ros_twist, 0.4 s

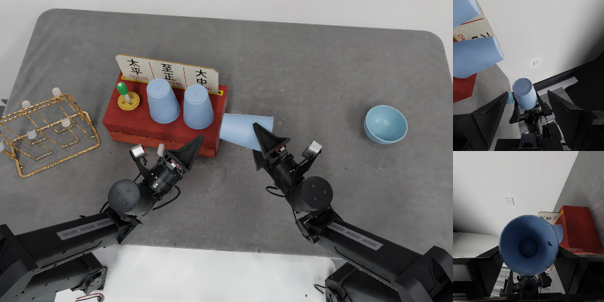R 311 -70 229, 79 60 10, 12 2 -99, 75. L 280 52 239, 75 -63 18, -31 -11 94, 77. Camera -1 -8 876, 38 0 -92, 5 -100 2

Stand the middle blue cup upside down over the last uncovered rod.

right_twist: {linear: {x: 0.005, y: 0.037, z: 0.010}, angular: {x: 0.15, y: 0.00, z: -0.03}}
right_gripper: {position: 0.055}
left_twist: {linear: {x: 0.000, y: 0.000, z: 0.000}, angular: {x: 0.01, y: -0.01, z: 0.00}}
left_gripper: {position: 0.078}
